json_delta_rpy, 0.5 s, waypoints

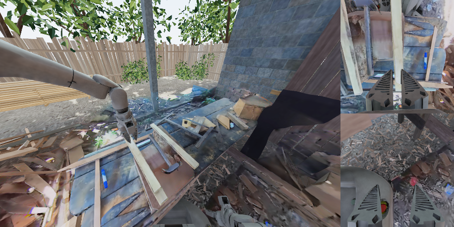R 228 -300 -178, 34 0 -94, 0 -100 0, 119. L 487 266 253, 6 2 -100, -59 81 -2, 29. Base. Camera 46 23 748, 84 -1 -54, -1 -100 1

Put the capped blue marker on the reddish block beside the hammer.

{"right": {"position": {"x": 0.0, "y": 0.7, "z": 0.0}, "rotation": {"roll": 0.3, "pitch": 0.1, "yaw": -0.1}}, "left": {"position": {"x": -70.3, "y": 129.2, "z": -46.8}}}
